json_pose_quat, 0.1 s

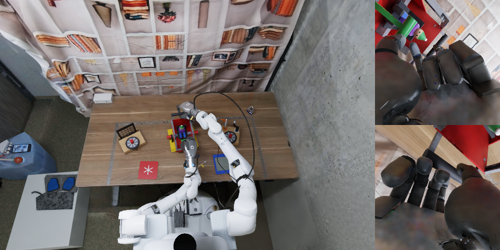R 726 25 184, 19 29 -94, -96 -14 -24, 17, tips -45 -145 237, -44 -172 236, -11 -127 173, 11 -126 167, 23 -134 140. L 542 -18 134, 61 44 -66, 69 11 71, 10, tips -66 154 217, -67 173 218, -32 149 128, -13 151 125, 2 165 111. Camera -94 9 1419, 51 -2 -86, -4 -100 0
{"right": {"position": [0.726, 0.025, 0.184], "rotation": [0.176, -0.755, 0.631, 0.024], "gripper": 0.017, "thumb": [-0.045, -0.145, 0.237], "index": [-0.044, -0.172, 0.236], "middle": [-0.011, -0.127, 0.173], "ring": [0.011, -0.126, 0.167], "little": [0.023, -0.134, 0.140]}, "left": {"position": [0.542, -0.018, 0.134], "rotation": [0.128, 0.540, 0.733, 0.393], "gripper": 0.010, "thumb": [-0.066, 0.154, 0.217], "index": [-0.067, 0.173, 0.218], "middle": [-0.032, 0.149, 0.128], "ring": [-0.013, 0.151, 0.125], "little": [0.002, 0.165, 0.111]}}

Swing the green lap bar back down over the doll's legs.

{"right": {"rotation": [0.176, -0.755, 0.631, 0.023], "gripper": 0.000}, "left": {"position": [0.559, -0.009, 0.120], "rotation": [0.116, 0.547, 0.736, 0.383], "middle": [-0.032, 0.148, 0.128], "little": [0.002, 0.166, 0.111]}}
